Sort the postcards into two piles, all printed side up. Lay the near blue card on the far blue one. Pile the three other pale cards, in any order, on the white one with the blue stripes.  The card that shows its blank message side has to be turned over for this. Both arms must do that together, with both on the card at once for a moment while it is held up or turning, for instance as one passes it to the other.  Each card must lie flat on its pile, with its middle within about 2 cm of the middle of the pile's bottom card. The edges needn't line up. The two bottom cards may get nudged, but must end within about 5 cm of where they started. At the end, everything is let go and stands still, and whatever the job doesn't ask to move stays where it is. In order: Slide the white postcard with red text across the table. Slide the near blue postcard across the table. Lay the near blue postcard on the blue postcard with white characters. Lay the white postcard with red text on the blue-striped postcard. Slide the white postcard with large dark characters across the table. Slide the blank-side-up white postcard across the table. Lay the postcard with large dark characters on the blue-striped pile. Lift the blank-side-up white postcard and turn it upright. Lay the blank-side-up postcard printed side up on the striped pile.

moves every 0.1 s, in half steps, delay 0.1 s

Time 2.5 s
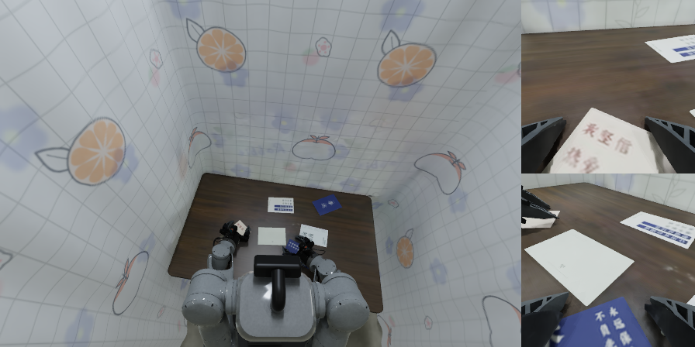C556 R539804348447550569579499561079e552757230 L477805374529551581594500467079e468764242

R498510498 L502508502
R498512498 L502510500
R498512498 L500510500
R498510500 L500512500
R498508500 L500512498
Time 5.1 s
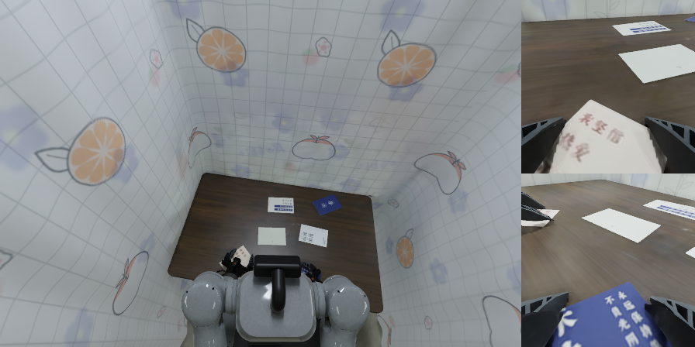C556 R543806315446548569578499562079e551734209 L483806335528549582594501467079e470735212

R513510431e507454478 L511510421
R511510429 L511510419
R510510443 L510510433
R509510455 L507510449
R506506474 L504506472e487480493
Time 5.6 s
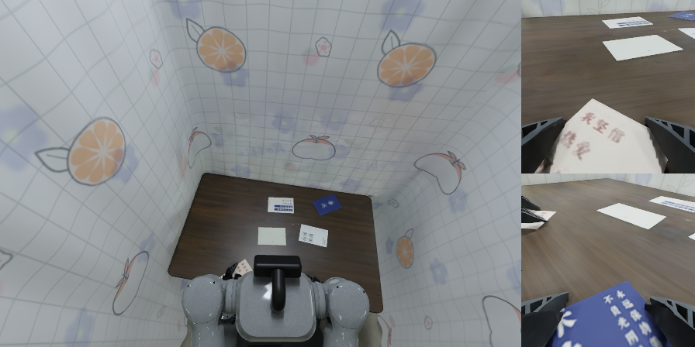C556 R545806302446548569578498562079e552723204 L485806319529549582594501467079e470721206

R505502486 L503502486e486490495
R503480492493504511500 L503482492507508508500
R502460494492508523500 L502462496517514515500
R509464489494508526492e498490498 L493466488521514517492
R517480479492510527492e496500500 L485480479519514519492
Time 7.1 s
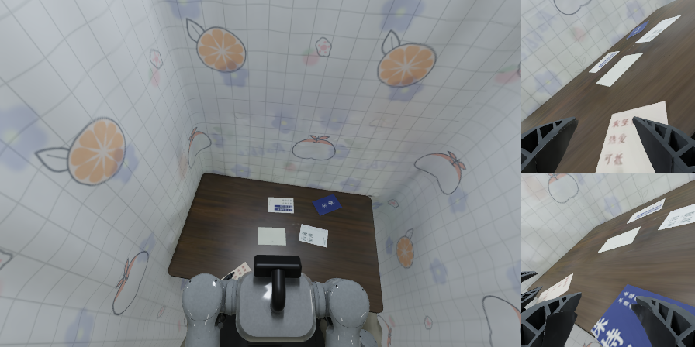C556 R556791289440524577572559538054e555719202 L478791305544523587565559452054e462712203

R504498494 L492500497e482496499
Le482496499
hold
hold
hold
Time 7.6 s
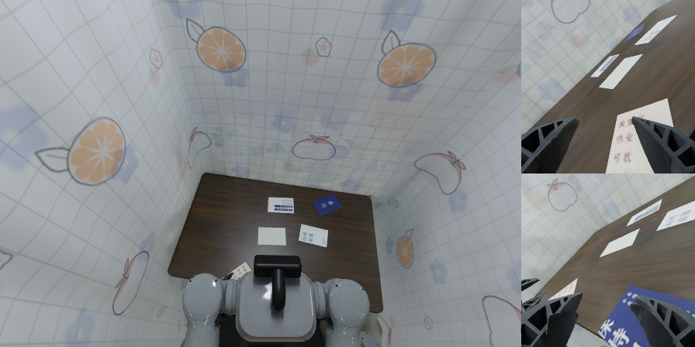C556 R556790288440522577570562536053e555718202 L476790305545522587562562452053e461711203

R503502490499506508500 L493504488505502508500
R509504479495514514500 L485506479509504513500
R512510471492520523500 L472508472513504519500e488500501
R512510465492524529500 L468510468518504525500e474498500
R514514463492524529500 L468512464516506525500
R514514463492524529500 L467514462514506525500
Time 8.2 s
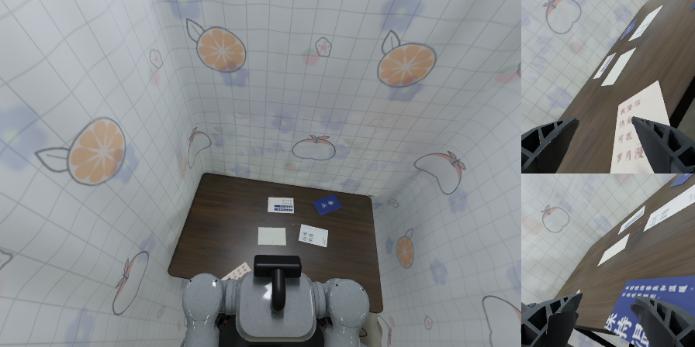C556 R559791282450516585562575523053e553718202 L472791298545519587548577458053e460711203

R514512463492524529500e502492498 L466512464516506527500e456496501
R512512465490524529500e504490496 L466512466518506525500e442496504
R509512461490522531500 L475512462516510523500
R512510463492524531500 L474514464514508525500
R510520473492524529500 L482524477516506525500
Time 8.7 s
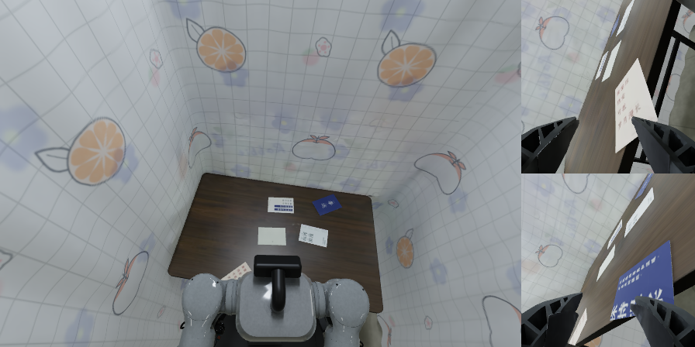C556 R564793273466511594543590505053e552717202 L464794288547517587526591468053e452712203

R507528483492524529500 L493534488518506525500
R504534496492524531500e502514504 L502540496518506525500
R502540502492524531500e502516504 L504540498518506525500
R500542502492524529500 L506538502518506523500
R502540504492524529500 L506538504517506521500
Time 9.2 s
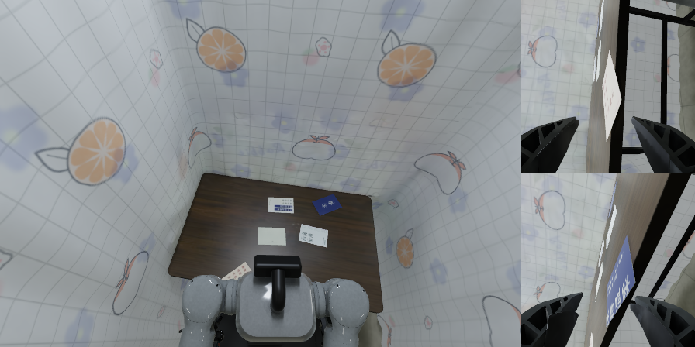C556 R566801270485511598517598491053e550720203 L463803285548515587502598482053e451719206

R501530512498518524493 L511522517515504509489
R499522522505512516493 L516508529514502499489
R496512534511506509484e517532509 L518500535514502495485
R495504540516502505487e523532508 L519500537514500493489
R492500537516498501486 L516498533512500493488
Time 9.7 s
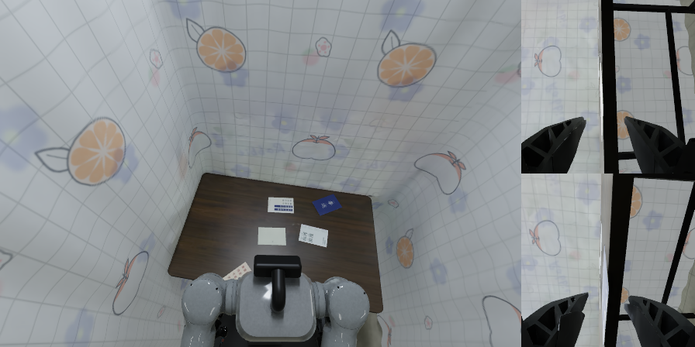C556 R567806275497507600500600493038e549726206 L467807290549506587497600494036e451729209

R496500532512498501491 L516498527510500495493
R497500518506500502469 L509498515506500498470
R498500506502500500473 L502500506502500500473e488504505
R498502500500500500487 L500500502502500500487e488500503
hold
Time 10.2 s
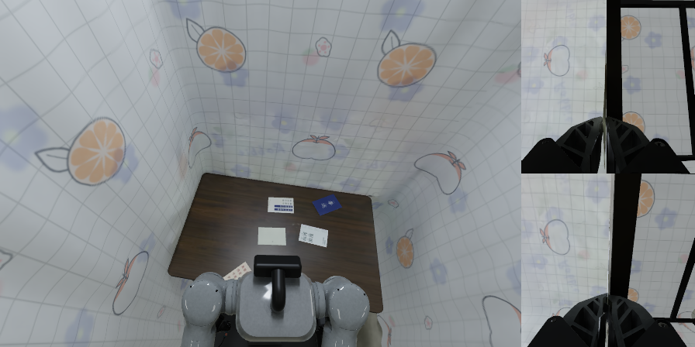C556 R567806280496500600500600500001e551730207 L469806295549500587500600500002e450733211

hold
hold
R498468506 L500478504
R499436510498500500500 L502456506498500502500
R505428520 L503438514
R514434527496500500500e499440480 L505430520498500500500
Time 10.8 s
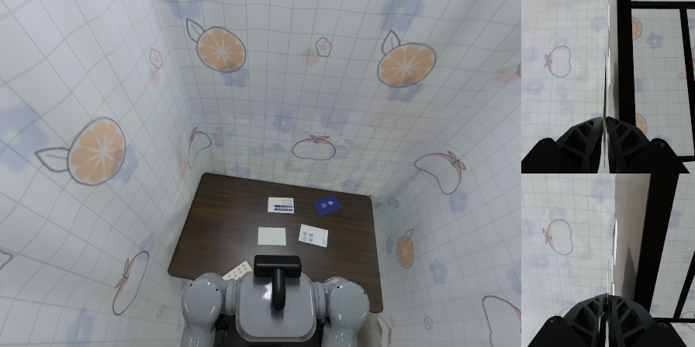C556 R567799281496501600500600499001e549724205 L470801296549501587499600499001e450729209

R520440533e503450484 L504430532
R516444533 L505434540498500502500
R518452531 L505442540
R518458527498500498500 L504448534
R511476515 L501470518
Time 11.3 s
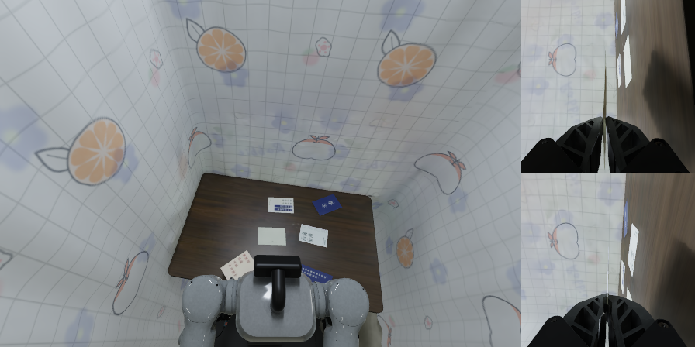C556 R571785289496503600500600497001e548714202 L471786304549504587498600497002e452719205

R504490504 L500488506
hold
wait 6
R505500514 L503498512498504502500
R510498527498498500500 L506498526496508502500
R515496547498496500500 L509496545494512506500
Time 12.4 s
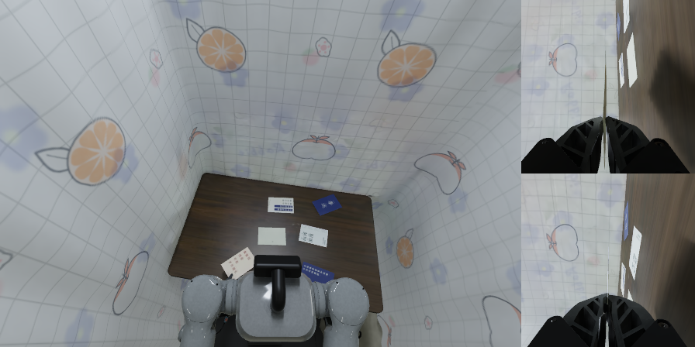C556 R573784292496505600500600495001e548713202 L472784307551505586497600495002e452718205

R522494561498496498500 L512496561493516509500
R523492567498496498500 L515490567495518508500
R523492567498494498500e501540510 L515490569495518508500e483550521
R523492567e499546512 L515492567495518508500e478554526
R527492566500498498500 L513490569497516508500
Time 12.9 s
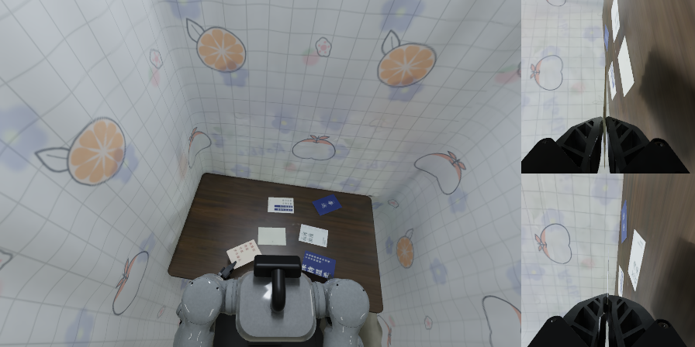C556 R578784307492509599500600491001e550719203 L475784321562517577490599487002e446726209

R525492567498496500500 L515490569497518508500
R523492567498494498500 L515490569495518510500e427546551
R523492567 L513492569495518510500e410538562
R523492569498496498500e518554523 L520494563495520508500
R523492569496496500500e518554527 L518494565495518508500
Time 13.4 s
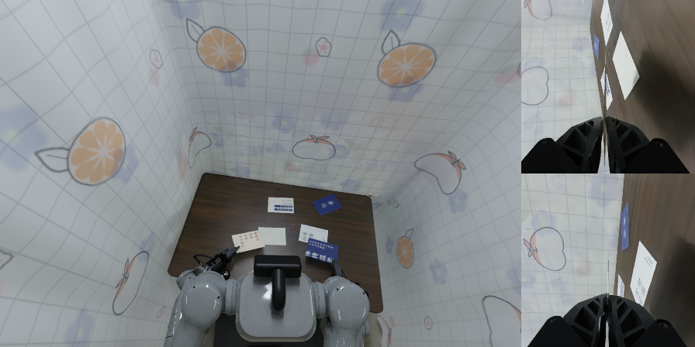C556 R584783323490513599501599487001e555730207 L478784338571527565480596482002e432738221

R525490568498496500500 L515494567495518508500e416526592
R525494568494496500500 L520494565497516510500e412514594
R525498567490496503500 L526500558499514512500
R523496567488496503500 L534496558503512510500
R523496569488496503500 L536496560505508512500
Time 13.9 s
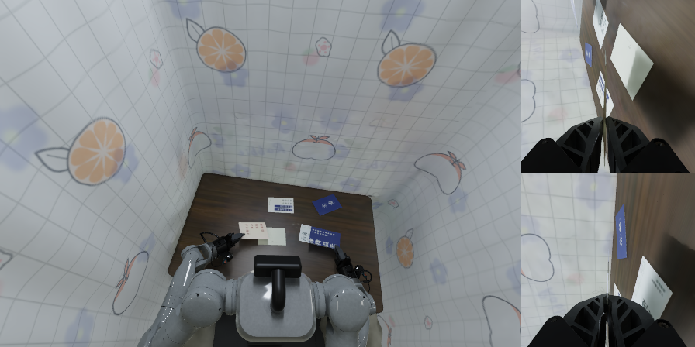C556 R591784339486522597499597478001e563742214 L484783353577536553469593481002e417746242

R523494569488496503500 L538494560505508512500e479522580
R525498568488496505500 L538492558505508512500e481518581
R527500568488496505500 L536494558507508512500
R527500568486496503500 L538494558507510512500
R527500568486496503500 L536496560505508512500
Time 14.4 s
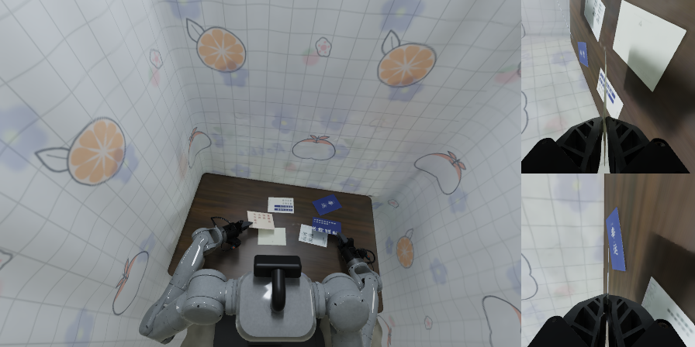C556 R596785355482534592495593465001e577752225 L493782367576542549458590487002e415752261

R525500568488496503500e553530569 L536492560505508512500
R525502567488496505500e549526571 L538492558505508512500
R525500568486498505500 L538492558505508510500
R527502568486498503500 L538494558505508510500
R523500569486496505500 L536494560505508512500e519500581
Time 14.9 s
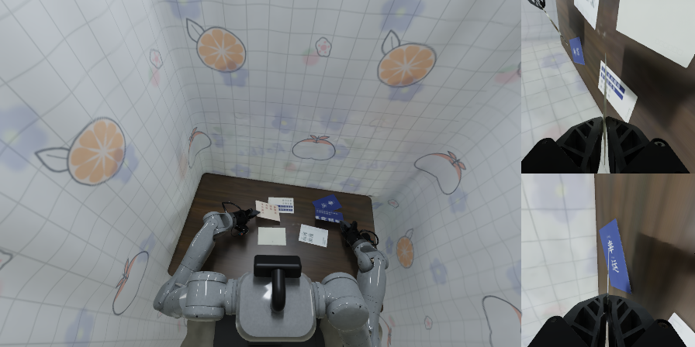C556 R603786371478545586492587452001e591758242 L503781381575549545448585493002e420758280

R525502567486498505500 L536494558505508512500e517494581
R522500563488498503500 L532496552505508512500
R515500543492498503500 L523496537505506508500
R508508534 L518506525
R504518530496500500500 L517516519
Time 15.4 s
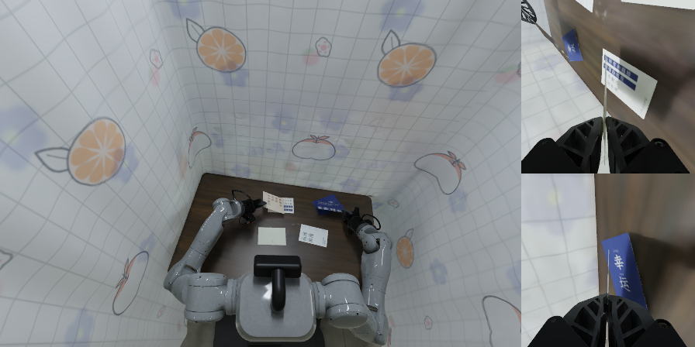C556 R607787385474553581490582443001e601758258 L510781393573553543441581500002e425758295

R502518526 L517518515500502502500e504494524
R503514522 L513512515e499490522
R501512516498500502500 L507510512
R499510512 L507510508
R499508508 L506508506
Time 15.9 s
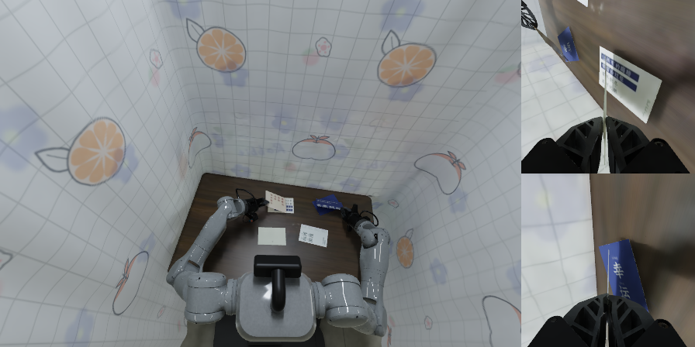C556 R608790390473554580489580442001e601759263 L514784396573554542440580501002e427757299

R499510508 L505508508
R501510508 L505508508
R499510508 L504508506e495492510
R498510506 L504508506e493492511
R498508506 L500508504
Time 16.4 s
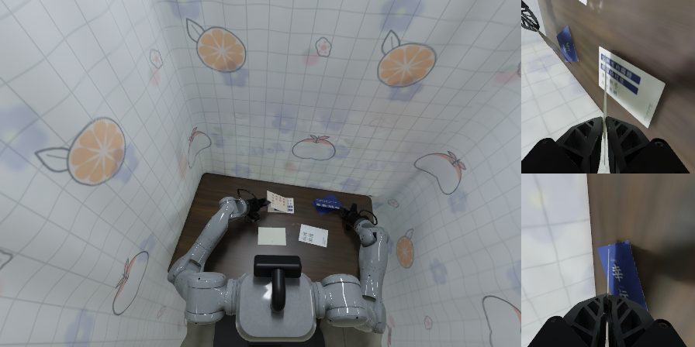C556 R608792392473554579489580441001e601759265 L516786396573554542441581501002e428757300

R500506504 L500504504
L498500504
L498500504
L498500504
L498500504
hold
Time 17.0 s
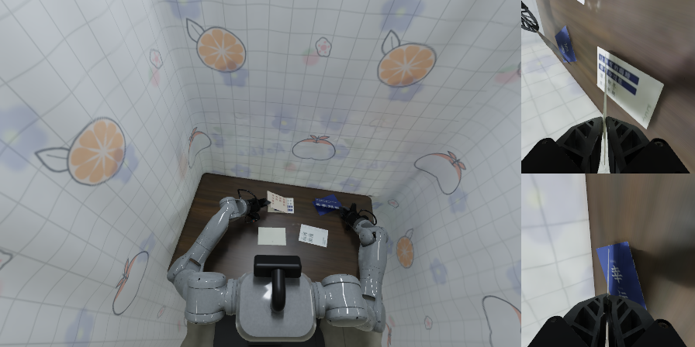C556 R607793392473555579489580441001e601759266 L516787397573554542440580500002e427757301

hold
hold
R500498502500500500514 L502498500500500502514
R500496504500500500509 L504496500500500502509
R500496506500500500516 L510494499500500500519
R503496508500500500511 L514494499500500498513
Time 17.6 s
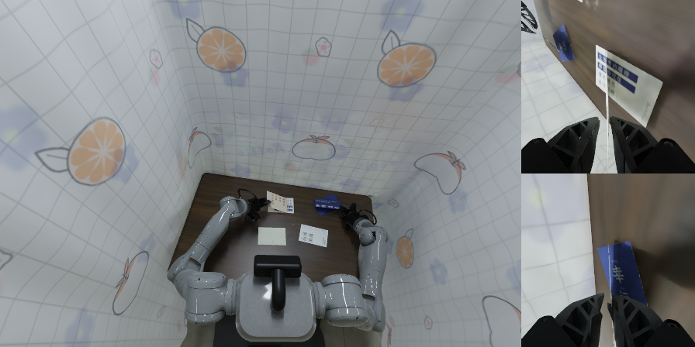C556 R607793393473554580489580442012e601759266 L516787397572555542439580500013e428757301

R503504508500500500517 L512510499500500500515
R503512508500500498511 L508524497500500500509
R502520506500500500515 L506534498500500500512
R500522506500500500510 L506538498498500500509
R500526506498500500515 L508540495498500500512
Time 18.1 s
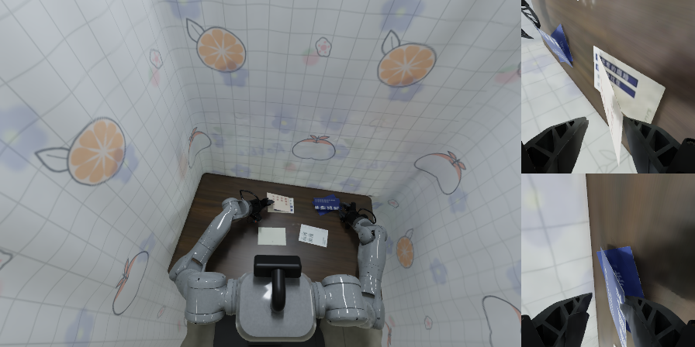C556 R608795395474554580490581442036e601759268 L518790398572554543440580501035e429758301

R499524508500500500510 L506540496498500500508
R504518494500500500509 L501538492498500500510
R507512480 L495534492498500500507
R514502467 L477520482
R515494461 L456508471
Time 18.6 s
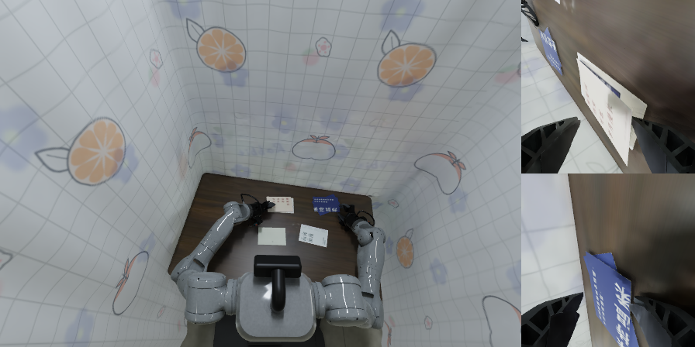C556 R609800393473555579490580441051e601759267 L518798397572554542440580501050e429758300

R517468457 L448478467
R517444455 L450452467
R518438463 L458438475
R514446469 L466440478
R501472480502496494500 L487466483496498494500
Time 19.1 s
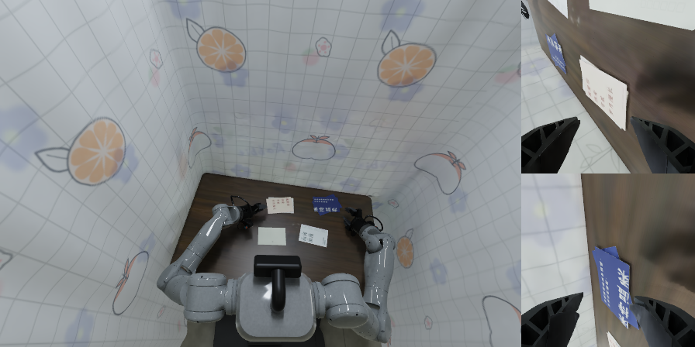C556 R612790383473554579489580441051e603757258 L506790390572555542440580500050e420755293

R489492491505492486500 L503490488491494489500
R475504492508486477500 L513504485483490481500
R463508490510480473500 L519504481478488475500
R459510489510480471507 L519506481478486475506
R457508489510480471507 L517508481476484476506
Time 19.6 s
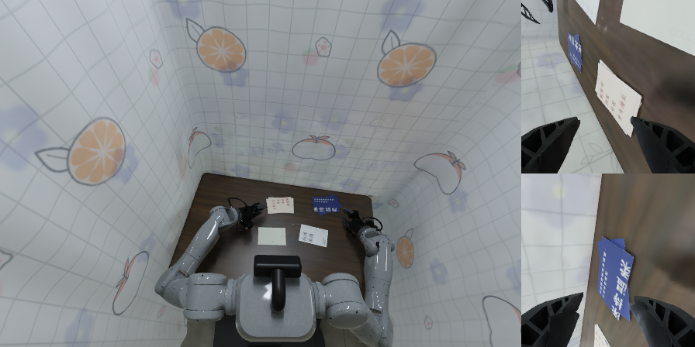C556 R608789381474554580511584447052e603756254 L508787386577548542453587485052e419756289

R455508489510480471506 L519508481476484474505
R459508489510480471500 L521506479476486474500
R457508489510478471505 L519504479476486474500
R459508489510478471500e493500484 L517504481476486474500
R457508489510480471505e493498484 L519506481476486474505
